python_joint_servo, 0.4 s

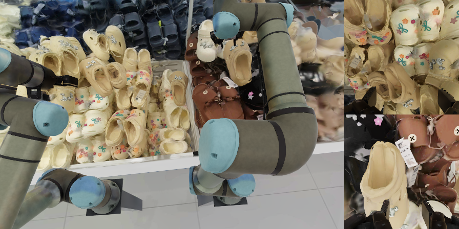R joints 83 -89 82 -97 -108 -6, 554 -319 1350, 20 -33 -92, 7 95 -32, 50. L joints 73 -128 113 -103 -82 -14, 369 369 1343, 48 1 -87, 1 100 1, 88. Camera -106 -26 1891, 50 -3 -87, -6 -100 -1
right.servo_j([1.451, -1.562, 1.426, -1.694, -1.882, -0.107])
right.gripper.move(0.050)
left.servo_j([1.267, -2.225, 1.967, -1.805, -1.427, -0.241])
left.gripper.move(0.088)

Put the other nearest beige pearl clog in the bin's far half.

right.servo_j([1.167, -1.642, 1.643, -1.909, -1.764, -0.390])
